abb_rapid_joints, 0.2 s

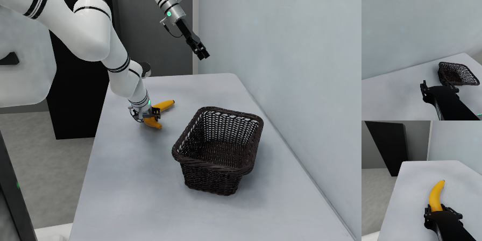R joints 85 129 -6 35 23 6 -112, 308 205 21, 17 66 -73, 98 -19 6, 41. L joints -52 -55 157 68 28 29 -136, 502 238 221, 49 -45 -74, -46 -86 22, 62. Camera 257 -764 539, 14 86 -48, 98 -17 -2
T_ROB_R: MoveAbsJ [85.3,129.2,-6.3,35.1,22.5,6.0,-111.7], vmax, fine, tool0;
T_ROB_R: g_MoveTo 41.4;
T_ROB_L: MoveAbsJ [-51.8,-54.8,157.4,67.9,28.5,29.0,-136.2], vmax, fine, tool0;
T_ROB_L: g_MoveTo 62.0;

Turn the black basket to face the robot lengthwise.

T_ROB_R: MoveAbsJ [86.0,125.2,-3.9,42.7,22.1,2.2,-112.9], vmax, fine, tool0;
T_ROB_R: g_MoveTo 0.0;
